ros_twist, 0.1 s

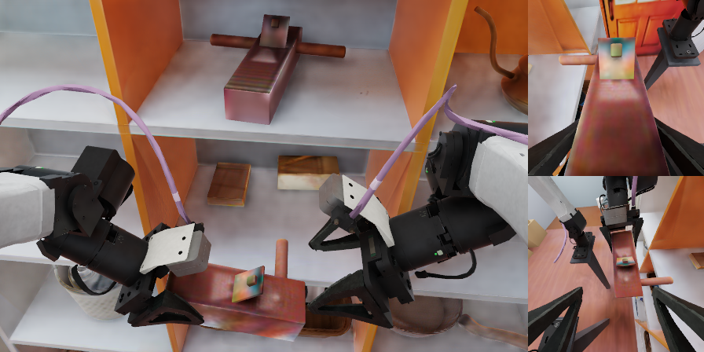R 192 -85 222, -2 84 -54, 100 -1 -6, 88. L 209 67 141, 7 -74 -67, -100 -3 -7, 62. Camera -132 -48 617, 78 7 -62, 8 -100 0

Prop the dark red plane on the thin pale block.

right_twist: {linear: {x: 0.000, y: 0.000, z: 0.000}, angular: {x: 0.00, y: 0.00, z: 0.00}}
right_gripper: {position: 0.088}
left_twist: {linear: {x: 0.005, y: -0.001, z: 0.002}, angular: {x: 0.00, y: 0.00, z: 0.00}}
left_gripper: {position: 0.021}
